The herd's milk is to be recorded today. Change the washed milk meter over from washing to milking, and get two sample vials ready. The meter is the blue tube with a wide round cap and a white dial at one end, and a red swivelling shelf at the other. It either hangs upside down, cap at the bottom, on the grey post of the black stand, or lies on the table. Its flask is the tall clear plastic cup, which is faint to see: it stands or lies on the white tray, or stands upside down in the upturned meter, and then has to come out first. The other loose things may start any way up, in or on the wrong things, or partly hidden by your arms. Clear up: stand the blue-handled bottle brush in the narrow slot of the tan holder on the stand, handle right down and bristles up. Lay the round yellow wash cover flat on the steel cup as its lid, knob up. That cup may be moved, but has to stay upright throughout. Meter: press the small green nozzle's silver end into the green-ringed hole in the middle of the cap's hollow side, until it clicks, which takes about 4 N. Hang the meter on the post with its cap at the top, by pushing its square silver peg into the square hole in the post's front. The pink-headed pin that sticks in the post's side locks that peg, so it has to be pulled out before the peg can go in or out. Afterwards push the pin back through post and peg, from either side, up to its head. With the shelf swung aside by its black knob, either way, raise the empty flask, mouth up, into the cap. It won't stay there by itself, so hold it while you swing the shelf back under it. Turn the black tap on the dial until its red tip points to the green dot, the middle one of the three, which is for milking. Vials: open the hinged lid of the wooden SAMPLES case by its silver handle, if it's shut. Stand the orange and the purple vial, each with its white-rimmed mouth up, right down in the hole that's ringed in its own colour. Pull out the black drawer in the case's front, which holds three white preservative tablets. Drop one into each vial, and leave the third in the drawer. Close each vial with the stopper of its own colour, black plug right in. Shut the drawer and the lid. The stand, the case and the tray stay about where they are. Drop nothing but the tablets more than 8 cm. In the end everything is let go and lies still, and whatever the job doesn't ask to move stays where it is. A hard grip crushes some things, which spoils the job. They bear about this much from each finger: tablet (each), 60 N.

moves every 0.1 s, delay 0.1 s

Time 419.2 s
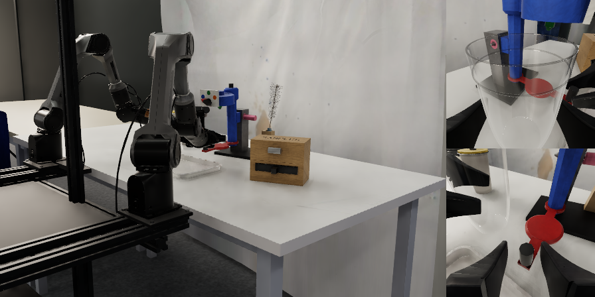C512 R486572614517540590598500481040 L474563639597526495494501400085

R499503501499501500460
R500503501499501500476
R499503501499501500484
R499503501499500500484
